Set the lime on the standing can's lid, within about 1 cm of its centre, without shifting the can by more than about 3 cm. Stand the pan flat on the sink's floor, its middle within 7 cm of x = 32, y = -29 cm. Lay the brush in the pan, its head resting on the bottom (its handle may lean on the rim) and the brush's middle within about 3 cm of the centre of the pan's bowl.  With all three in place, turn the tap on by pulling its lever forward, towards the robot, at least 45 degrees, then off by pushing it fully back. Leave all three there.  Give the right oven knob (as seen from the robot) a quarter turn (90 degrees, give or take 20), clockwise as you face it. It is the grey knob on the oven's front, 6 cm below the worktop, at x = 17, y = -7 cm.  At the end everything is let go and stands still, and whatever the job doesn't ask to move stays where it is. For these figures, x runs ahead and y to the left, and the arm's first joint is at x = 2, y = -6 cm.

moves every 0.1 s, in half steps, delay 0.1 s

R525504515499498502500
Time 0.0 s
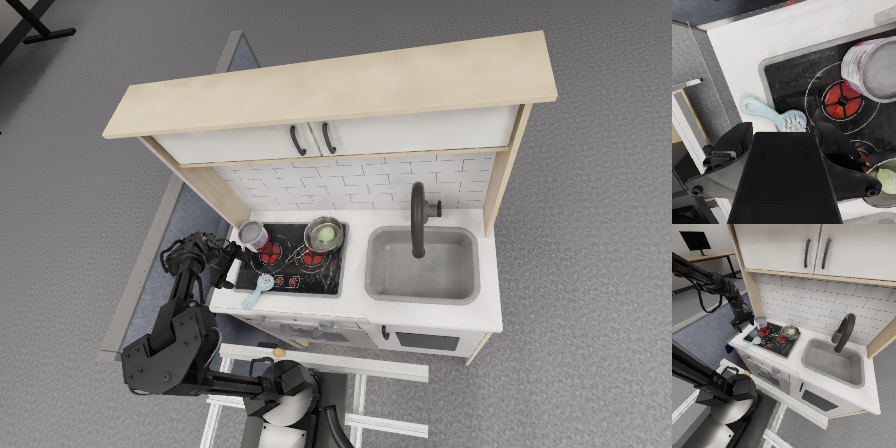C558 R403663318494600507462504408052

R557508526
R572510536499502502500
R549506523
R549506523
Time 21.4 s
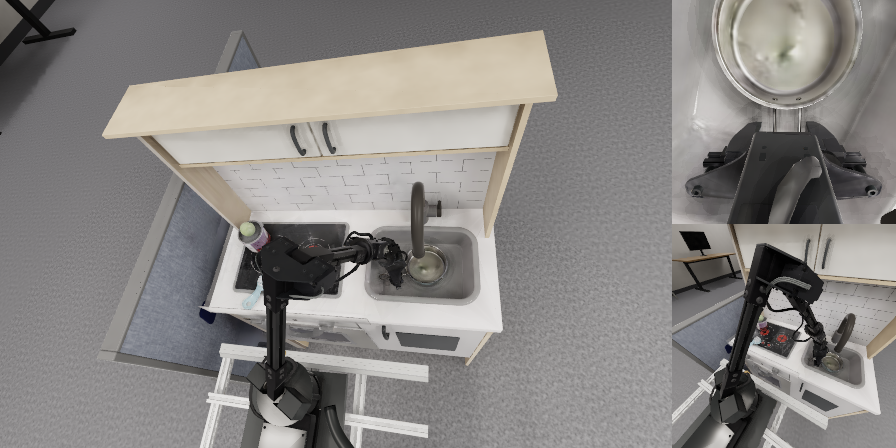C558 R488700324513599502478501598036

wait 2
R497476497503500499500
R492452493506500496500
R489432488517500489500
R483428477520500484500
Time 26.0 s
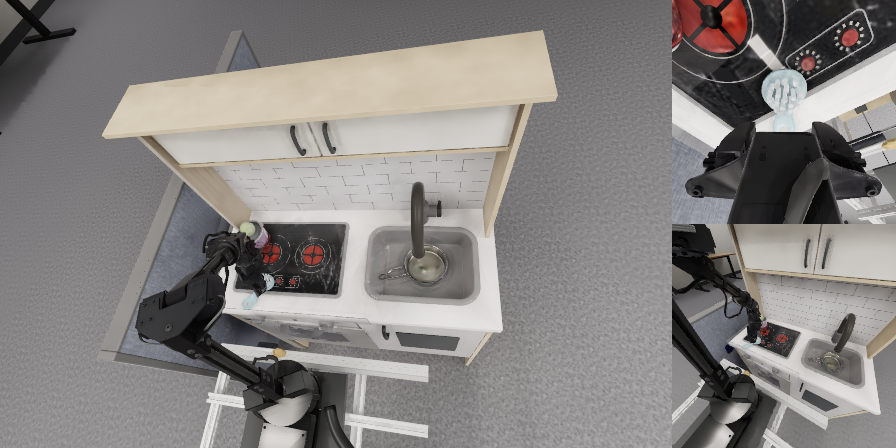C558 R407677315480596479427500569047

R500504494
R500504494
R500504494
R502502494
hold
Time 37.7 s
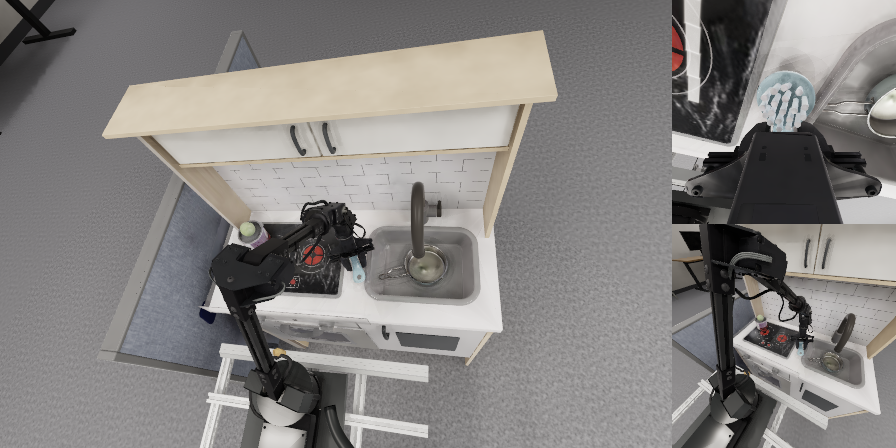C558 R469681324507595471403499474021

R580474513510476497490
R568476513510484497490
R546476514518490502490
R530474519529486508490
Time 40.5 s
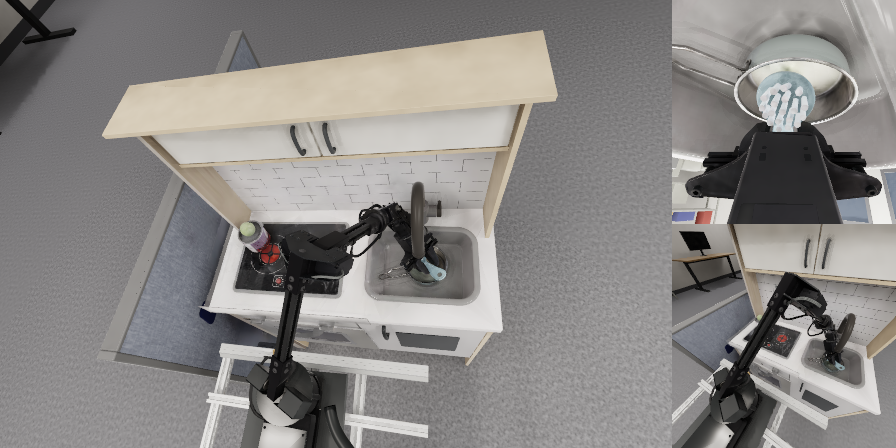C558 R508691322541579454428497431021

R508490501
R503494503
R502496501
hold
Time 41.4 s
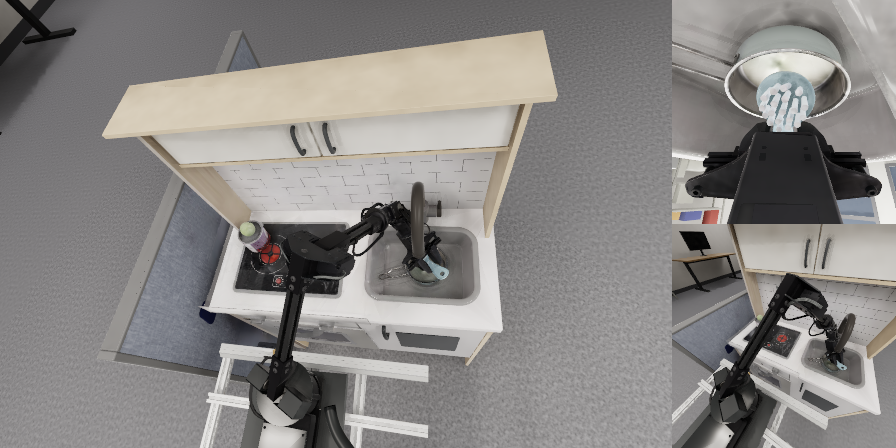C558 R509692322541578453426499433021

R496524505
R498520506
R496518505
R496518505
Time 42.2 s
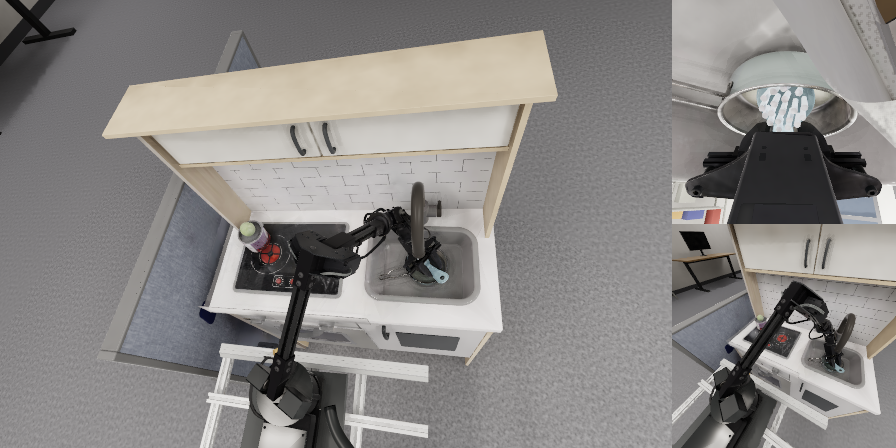C558 R509696322542578453426499433022

R495510502501496503505
R496508501
R496508501
R497504501
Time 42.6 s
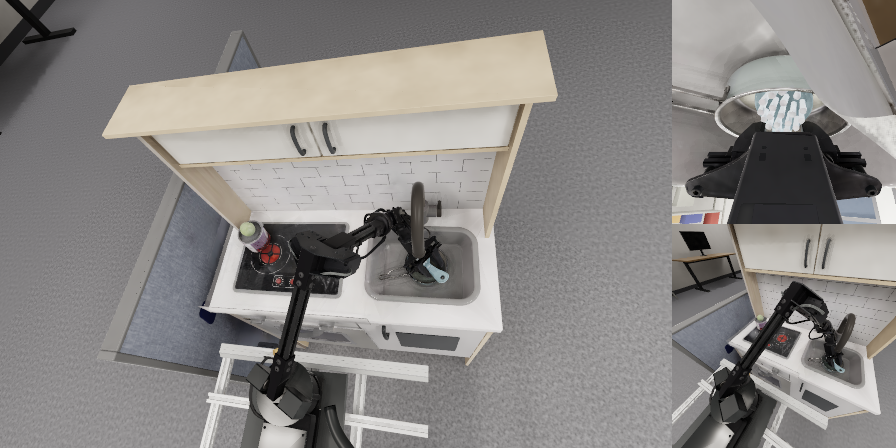C558 R510697323542578454426500433029

R498504499
hold
hold
hold
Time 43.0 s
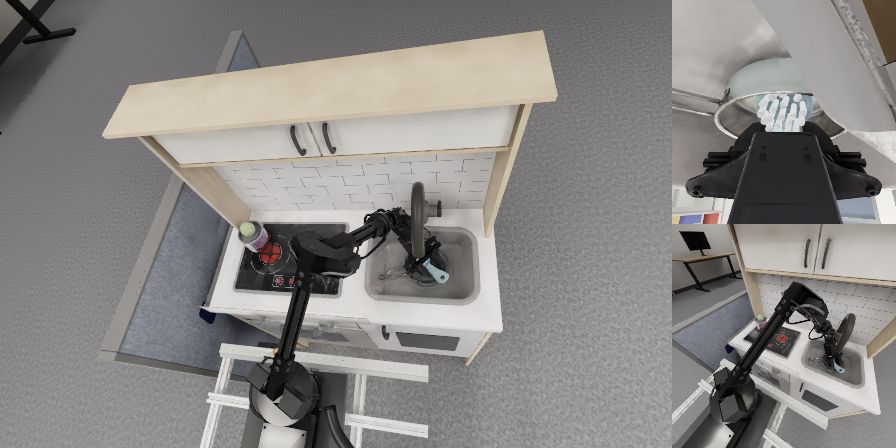C558 R510697323542579455426500433029

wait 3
R494482504503494492500
R487464508505488487500
R488458504505482479500
R497460503507476473500
R476466490510478476500
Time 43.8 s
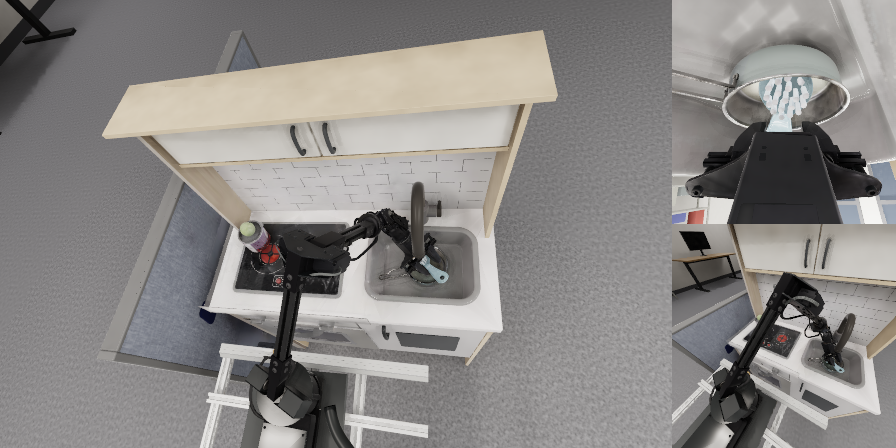C558 R509692323555574461434510426029

R459466484518482479500
R438468489520490492500
R429474492520500503500
R446480496516502501500
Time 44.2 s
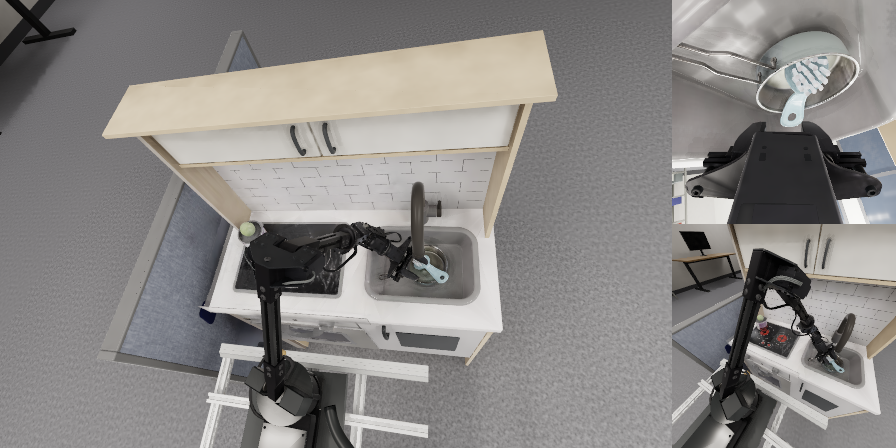C558 R500687320566571475443526422029

R450476485519504507500
R445466477526510511500
R460468482521508507500
R483456471522508510500
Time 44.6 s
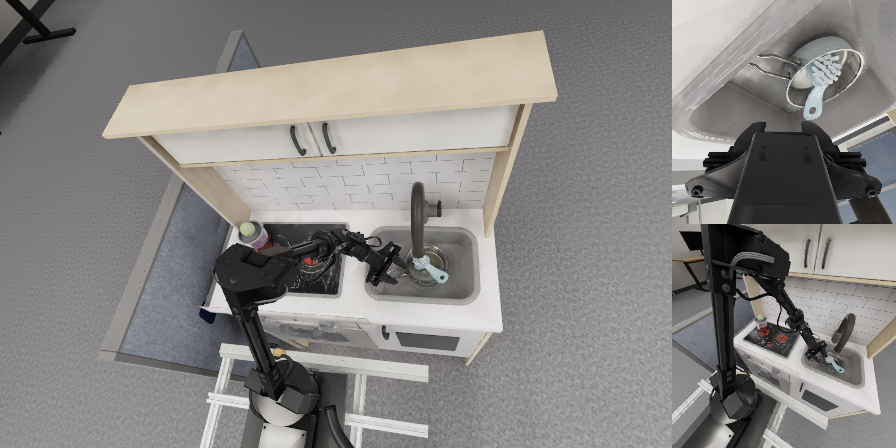C558 R490682317561577483438533429029

R494440449529514514500
R523420440531516513500
R546418433529518514500
R571428459529516521500
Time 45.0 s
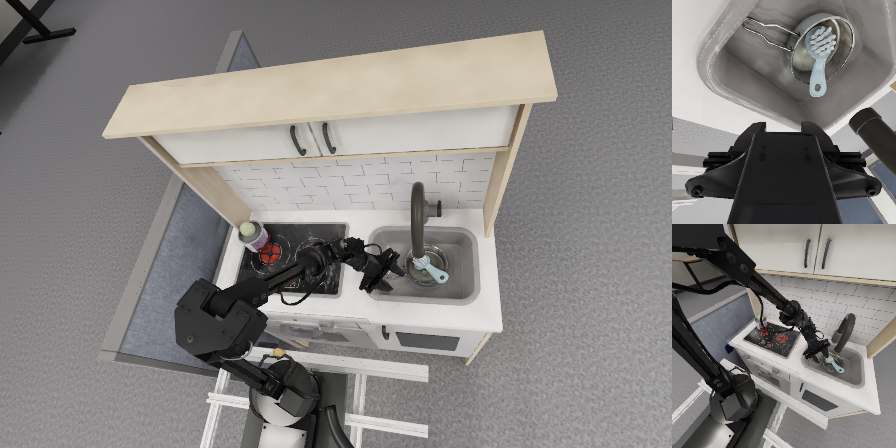C558 R490670309551586495430538440029

R587438481526514524500
R588454507521512518495
R576476520513508517495
R567490525509504518500
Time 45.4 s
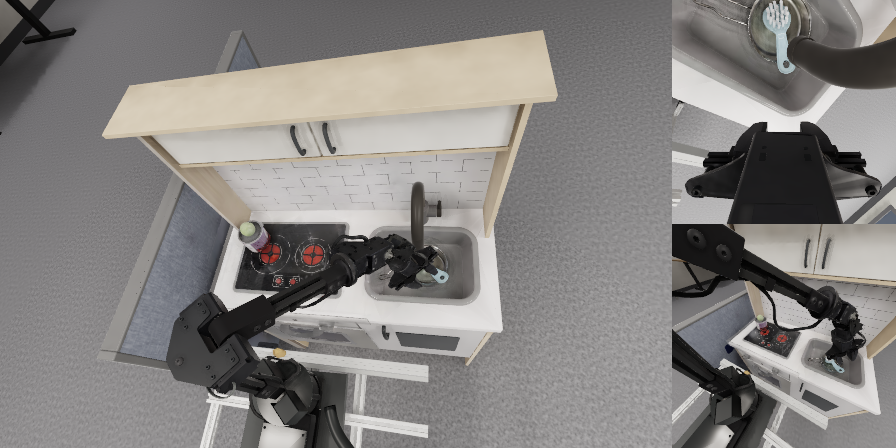C558 R505660307536593507420535451025

R543492515505504510500
R542500519509504511500
R550504532517502519500
R555506530515502518500
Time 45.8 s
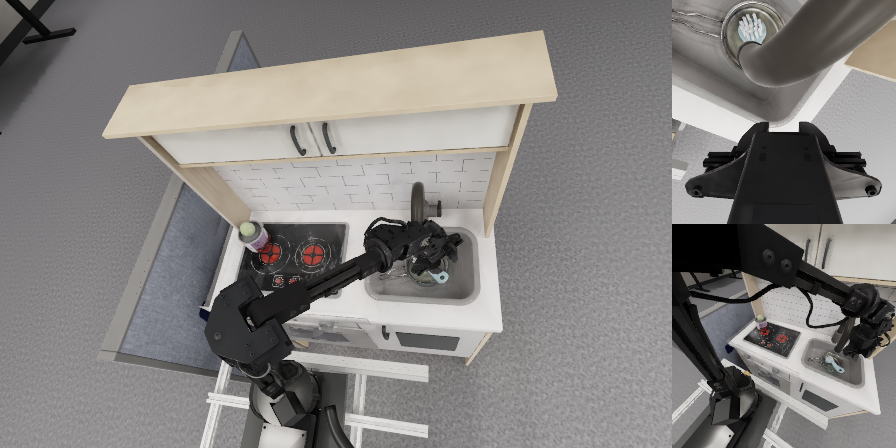C558 R514659313526595514416530454024

R548518527519506517500
R543528536527508520500
R533536534529510521500
R520536534530510519500
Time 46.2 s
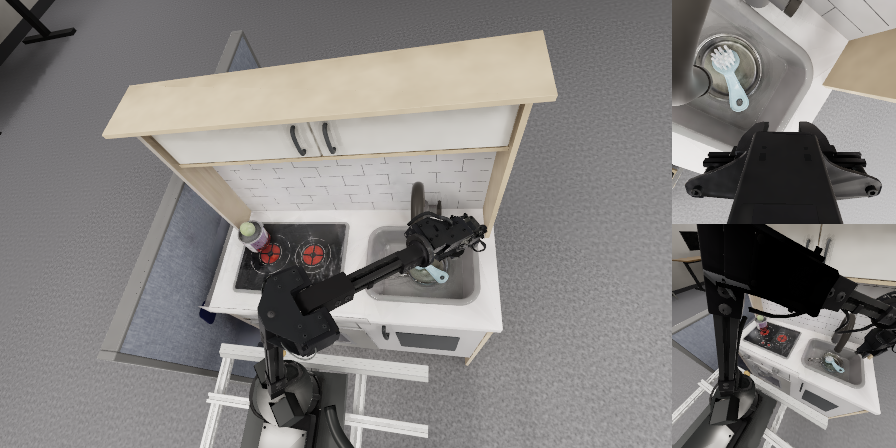C558 R523664321514595529411524462024

R508526539530512519500
R500516542528512518500
R491502545526514517500
R480496550524516521500
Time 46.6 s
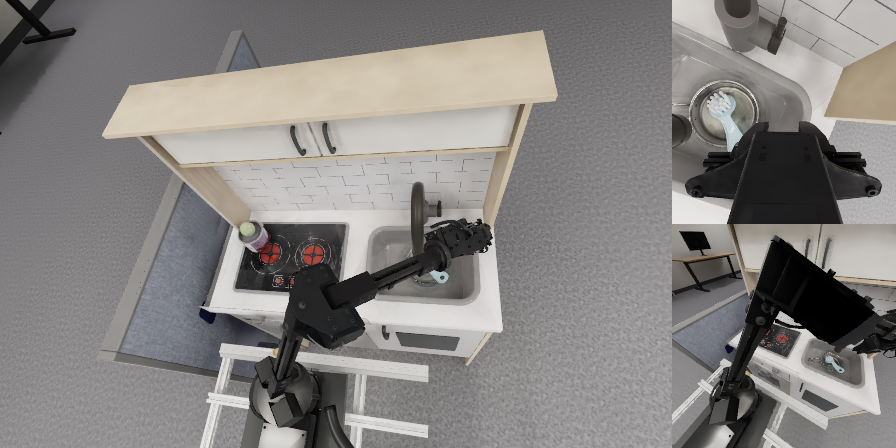C558 R523669329503588547405516474024

R474488557524516521500
R468488563524514521500
R477490543514506513500
R481500536509504510500
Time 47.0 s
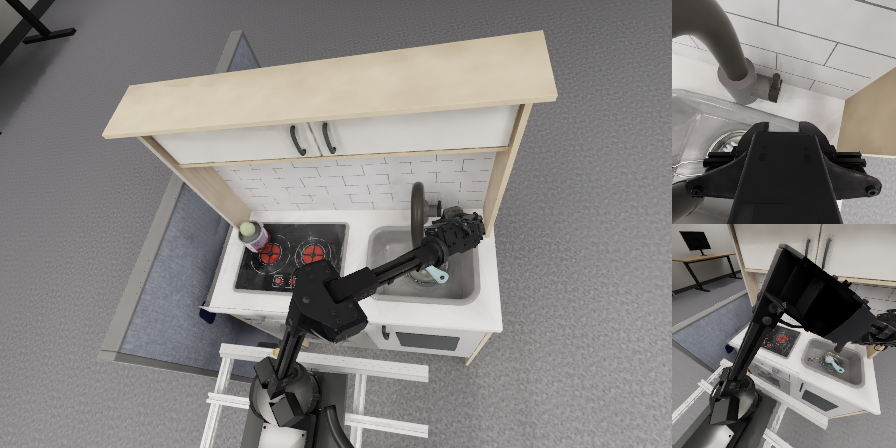C558 R519667339497579561401506487024

R484502539511508510500
R484502541510506508500
R485502531507502505500
R494502523
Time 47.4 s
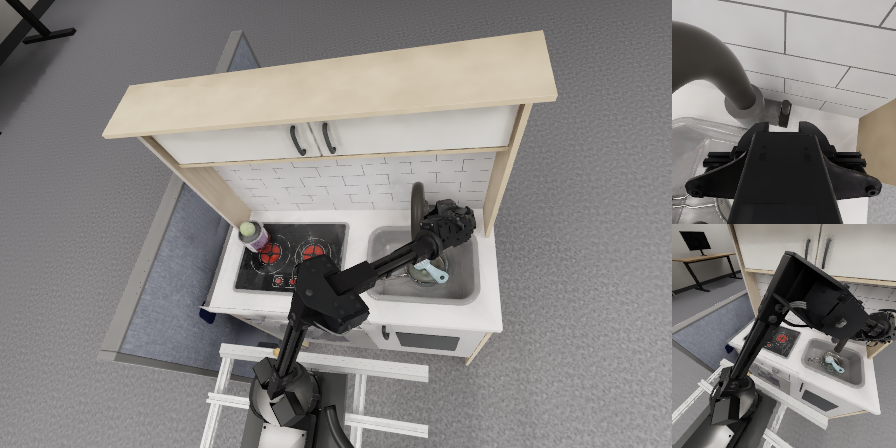C558 R515669346495575566400500492024

R498504523
R498504523
R499500516
R499500515
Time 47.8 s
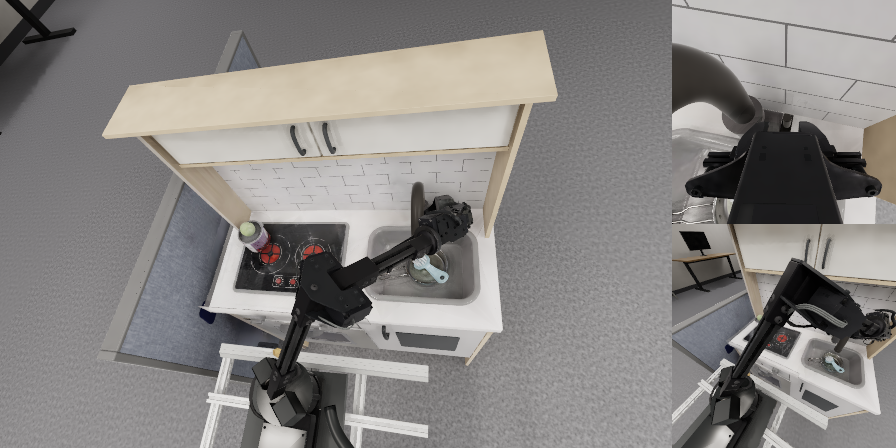C558 R516670349495574567400500492024

R499502515
R499504516
R498504518
R499500515
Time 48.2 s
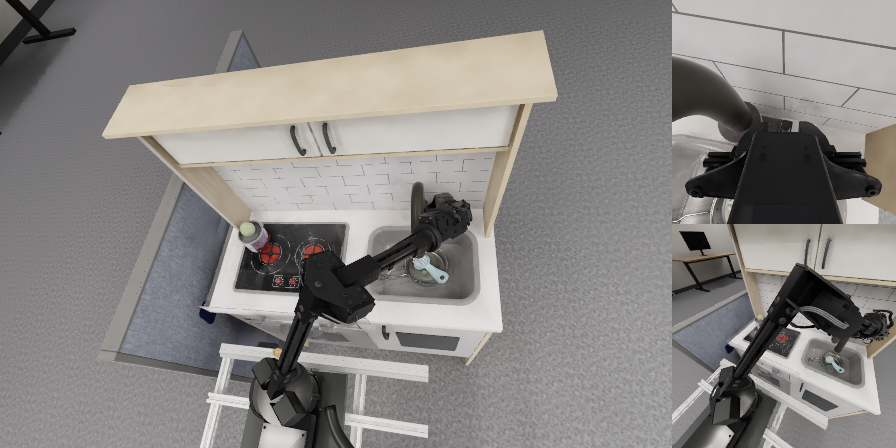C558 R516671351495574567400500493024

R499496508500500500495
R498496506500500500495
R498496506500500500495
R498496506501500498495
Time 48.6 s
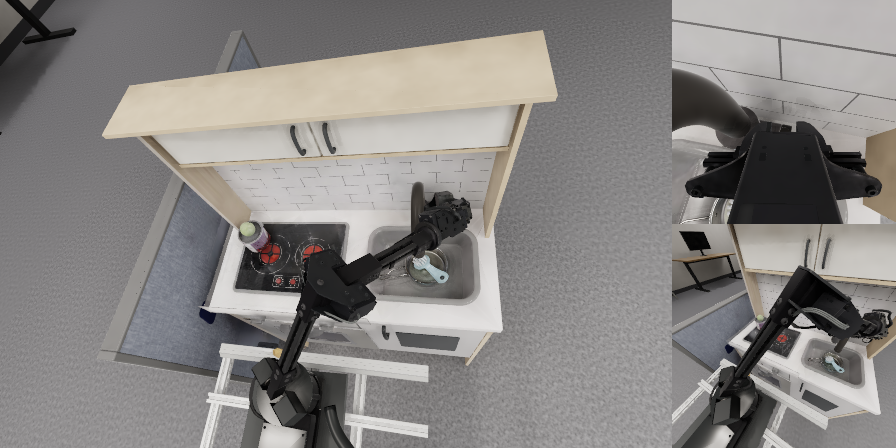C558 R516671352495574567400499493019

R498496506501498498495
R499498504500498500495
R500498500500500500495
R498500499500500500495
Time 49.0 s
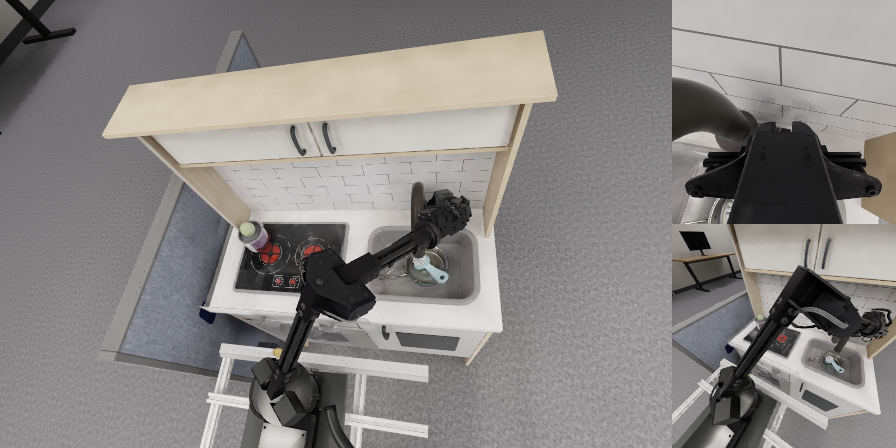C558 R516671353495574567400500493012

R497502501500500500495
R497500501500500500495
R498500499500500500495
R500500500500500500495
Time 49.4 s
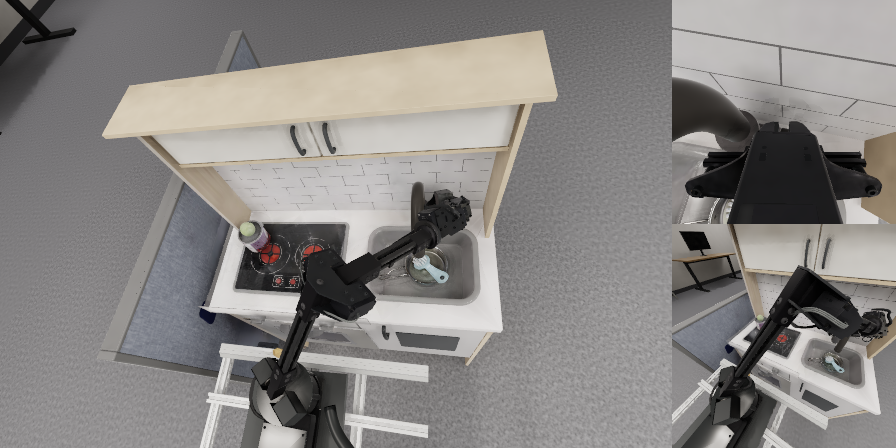C558 R516671353495574567400500493008

R500498500502500501508
hold
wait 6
R498504480
R494508462
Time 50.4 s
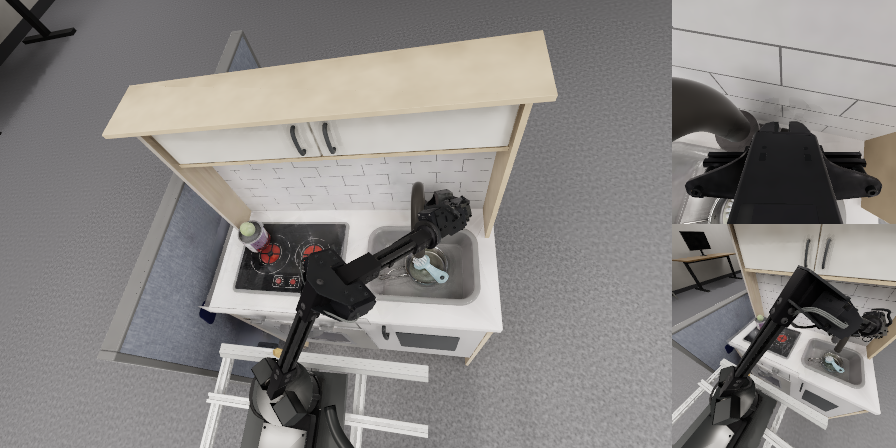C558 R516671352496573568400500493008

R495510466
R493514470496500505500
R491520465495500507500
R490524461495500507500
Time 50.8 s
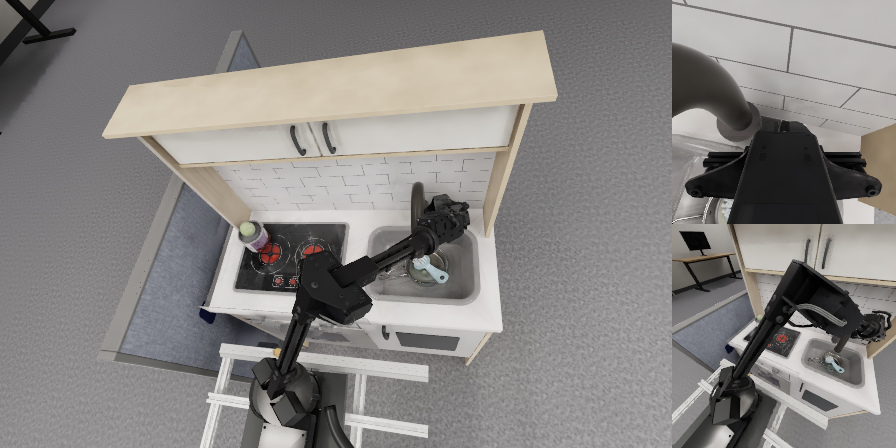C558 R516671350498572569400505492008

R491522470495502507500
R493524472495502509508
R493528472495500509500
R493528472495500509500
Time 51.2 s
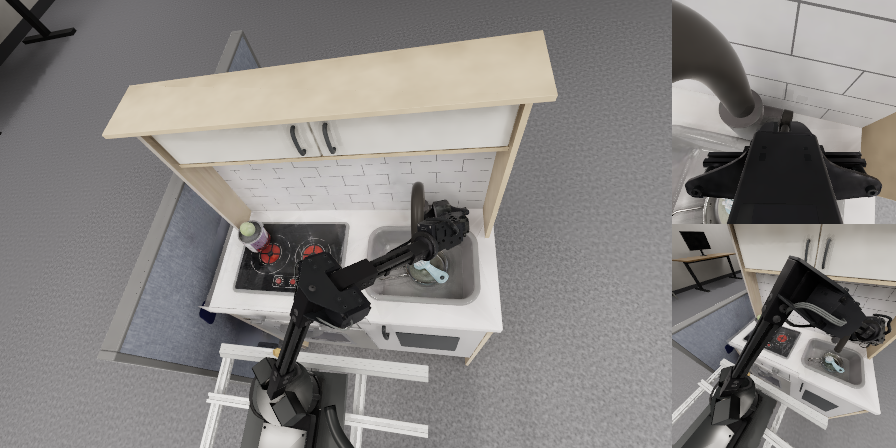C558 R515672347499572569400506492009

R492528474495502507500
R493532472495502509500
R493534470495502509500
R494530475495502509500
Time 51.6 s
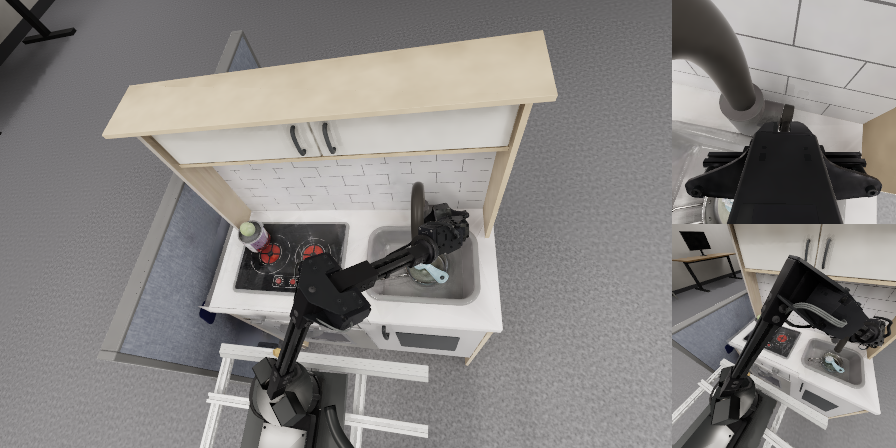C558 R515673346499571570400506492009

R491528476493502508500
R494528475493500508500
R493528477493502508500
R493526477494502511500
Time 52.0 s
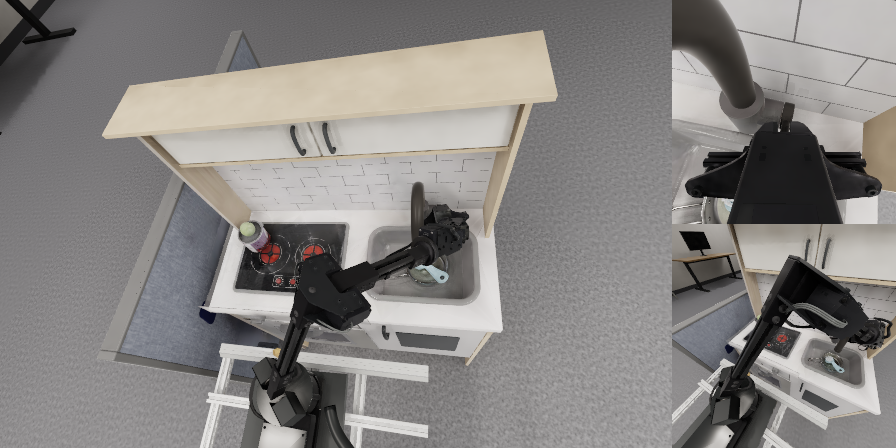C558 R515673346499571570400506492009

R495526477493502508500
R495522484495500507500
R496516486496500505508
R495514490496500505500
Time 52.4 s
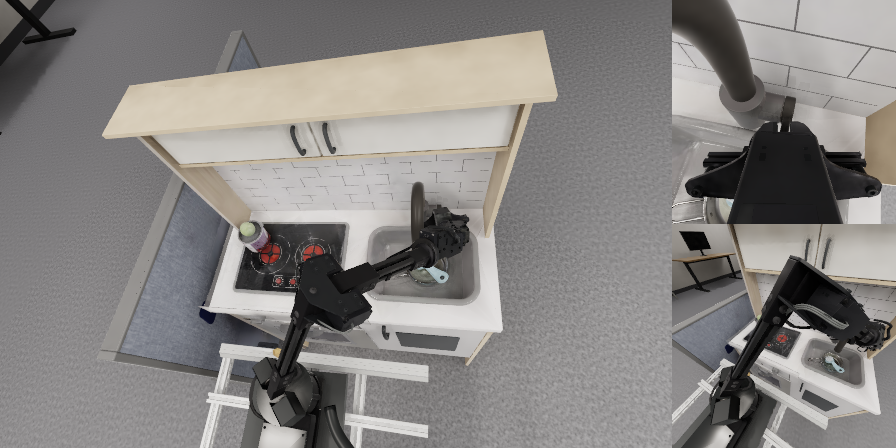C558 R515674345499572570400505493010

R495514490
hold
R497498503
R499498504
